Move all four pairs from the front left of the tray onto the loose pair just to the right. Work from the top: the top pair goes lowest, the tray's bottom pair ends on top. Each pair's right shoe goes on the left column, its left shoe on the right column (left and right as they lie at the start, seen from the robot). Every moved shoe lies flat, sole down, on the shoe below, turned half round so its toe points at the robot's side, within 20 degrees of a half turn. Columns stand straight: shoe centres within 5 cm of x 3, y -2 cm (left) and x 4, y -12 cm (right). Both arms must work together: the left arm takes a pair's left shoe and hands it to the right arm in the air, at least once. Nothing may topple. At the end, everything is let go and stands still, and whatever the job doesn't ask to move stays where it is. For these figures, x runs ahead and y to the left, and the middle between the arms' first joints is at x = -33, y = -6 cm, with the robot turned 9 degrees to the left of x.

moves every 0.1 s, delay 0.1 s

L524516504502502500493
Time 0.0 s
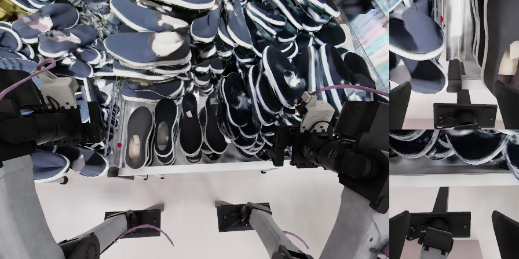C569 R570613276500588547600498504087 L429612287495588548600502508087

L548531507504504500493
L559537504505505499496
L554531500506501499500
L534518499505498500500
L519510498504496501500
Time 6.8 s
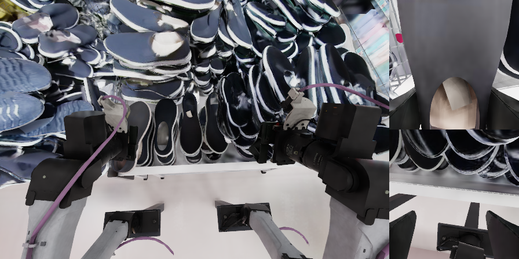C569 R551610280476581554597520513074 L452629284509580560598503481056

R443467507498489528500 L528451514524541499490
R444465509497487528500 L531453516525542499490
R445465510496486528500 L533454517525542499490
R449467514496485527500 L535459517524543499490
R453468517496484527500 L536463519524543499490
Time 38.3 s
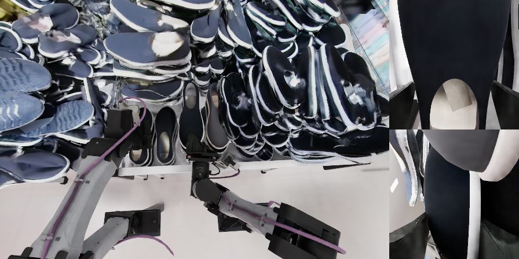C569 R504636295505496600504600504044 L451659296497587549600500505079

R498502499 L499501500
R498502499
R498502499
R498501499
hold
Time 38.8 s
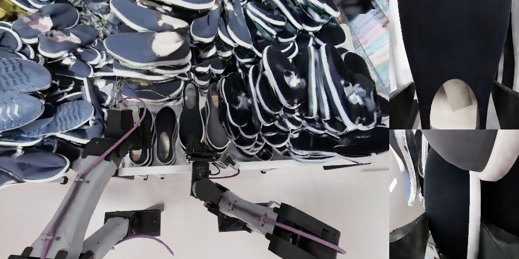C569 R504636295504496600504600503043 L451659296497587549600501505079

R499501500499500500531 L499501500499500500463
R499501500499500500531 L499500500500500500463
R500500500500500500523 L500500500500500500479
R499507500499500496500 L499500500500500500486
R498509500498500494500 L499500500500500500487
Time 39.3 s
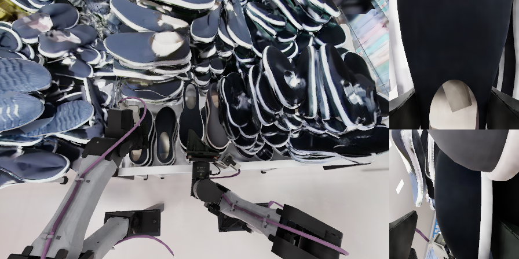C569 R505634295504495600499600505072 L450659296497587549600501505056

R498509500498500494500 L499500500500500500487
R498509500498500494500
R491509493498498494500 L498489501494500500490
R485509487498495495500 L496479502488500499490
R475509475498492495505 L489474507482505496490
R468510467498488494505 L481473511479509492490
R469509462498488495500 L483461506485517491490
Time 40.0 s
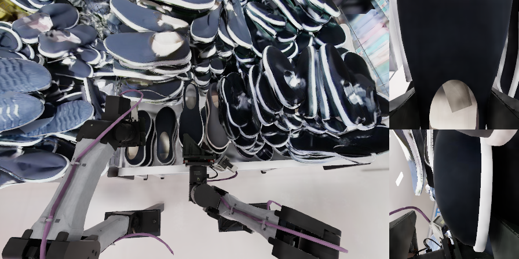C569 R499635289496496600500600504076 L448654294497596529600501505056

R473507460499489496500 L490450498493524490490
R483497467499486493500 L503444492505530490490
R493488475499483490500 L510445492513533491490
R504468484501478491500 L518451488519536492490
R504455487502472494500 L524449484525537491490
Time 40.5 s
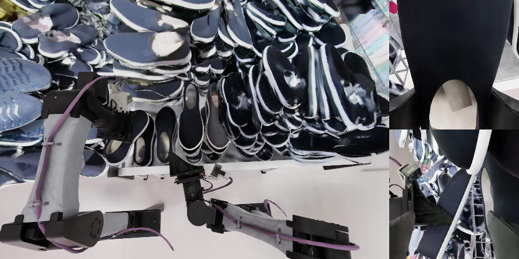C569 R490636276474502597513599502077 L444638290510598515598493479056

R507450491503467492500 L530446484530537491490
R507442491505464491500 L536448483531537491490
R508434486507461490500 L542453484530537491490
R507433480509459488500 L544457485530537491490
R508436475511458487500 L545461486529536491490
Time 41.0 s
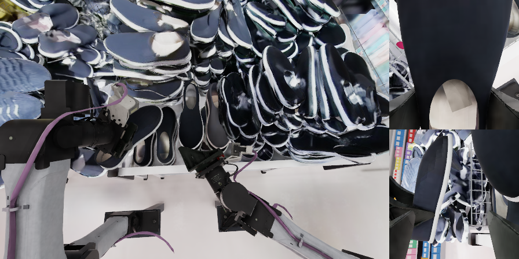C569 R501620279447512584528596504077 L453619283528588539580502440056

R509438471513457486500 L546465485528536491490
R513444471513457485500 L546468486528535491490
R515448474514457486500 L546471486528535491490
R520455479515459488500 L544475486528535491490
R524459483516460490500 L542479486527535491490
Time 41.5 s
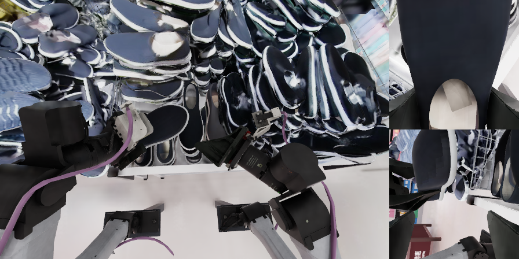C569 R512600278423524559541589518077 L467607280552567553552525418056

R523466489517463492500 L538485488524534492490
R521471497521467495500 L536489488523533493490
R517483504523473496500 L531497491518529495490
R516494511524479495500 L527502491515525497490
R504499508525486496500 L518512496507517499490
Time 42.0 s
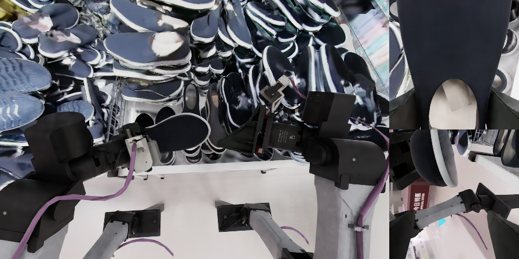C569 R521594278409532526539589525077 L477606279572551548525545414056

R494502507524491497500 L510521499501511501490
R492500500515495499500 L507514499500507500490
R494500492504497500500 L507507498501506499490
R497499493 L507499497502506498490
R497499495 L507497496503505497490
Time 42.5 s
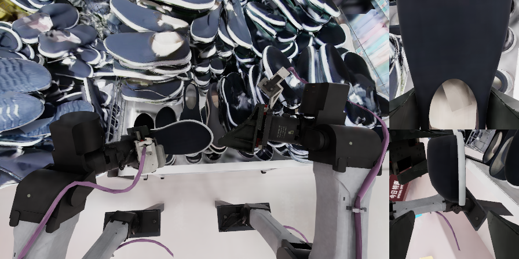C569 R521594281408530525538581545077 L479612280573553542517545412056

R497499495 L507497496502505497490
R498498495 L507497496502505497490
R498498495 L507497496502505497490
R498498495 L507497496502505497490
R498498495 L507497496502505497490
R498498495 L507497496502505497490
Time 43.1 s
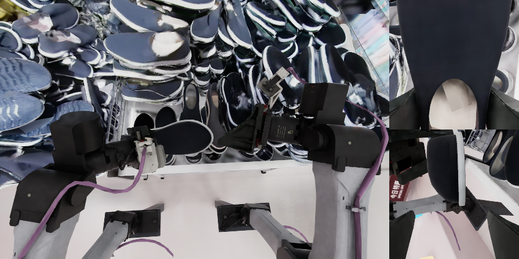C569 R521595281408530524538581544077 L479612280574553542517546413056

R498498495 L506497496502504497490
R498498495 L505498496501504498490
R499499497 L503498497501502498490
L502497497
L502498497
